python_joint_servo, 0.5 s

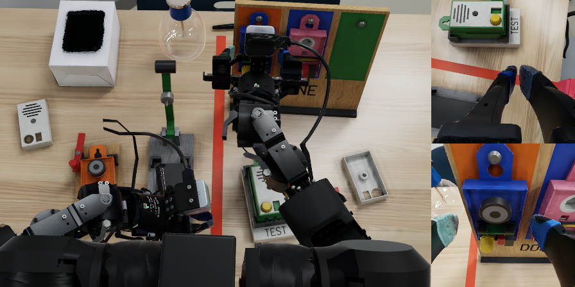R joints 26 5 -34 75 15 -33 -28, 455 -65 193, 91 -4 -42, -4 -100 0, 72. L joints -12 -48 57 108 -26 -26 22, 177 9 126, 13 -74 -66, -98 -18 0, 4. Camera -99 -8 1012, 42 1 -91, 2 -100 0
right.servo_j([0.450, 0.094, -0.589, 1.301, 0.257, -0.583, -0.488])
right.gripper.move(0.072)
left.servo_j([-0.207, -0.832, 0.988, 1.882, -0.460, -0.459, 0.385])
left.gripper.move(0.004)

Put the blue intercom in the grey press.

right.servo_j([0.493, 0.050, -0.541, 1.194, 0.254, -0.535, -0.443])
right.gripper.move(0.073)
left.gripper.move(0.003)
